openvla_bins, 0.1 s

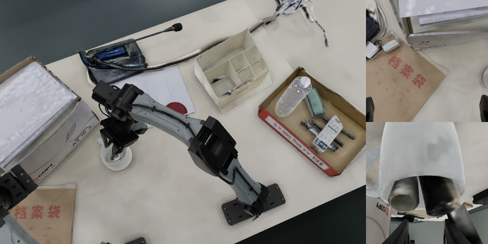R -215 79 971, -40 67 62, 70 66 -27, 33. L -416 161 763, -27 -3 96, 76 -62 20, 95. Camera 1082, 0 -32 -95

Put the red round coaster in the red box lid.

135 123 128 135 124 117 87 128 128 128 128 128 128 248
